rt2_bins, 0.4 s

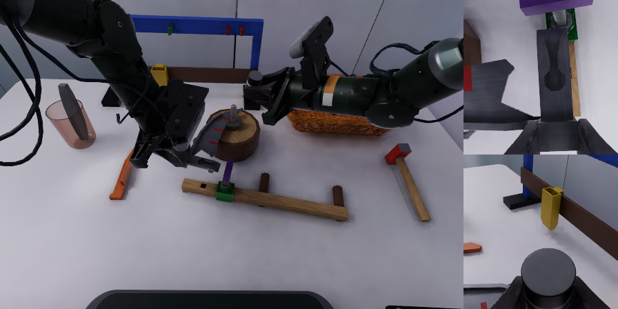R 387 -71 164, 53 79 -31, 84 -53 9, 26. L 278 61 94, -6 -33 -94, -97 24 -2, 24. Camera -19 -18 439, 65 -3 -76, 0 -100 3

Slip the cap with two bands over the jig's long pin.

0 129 138 128 128 128 128 255 128 128 128 128 128 128 255
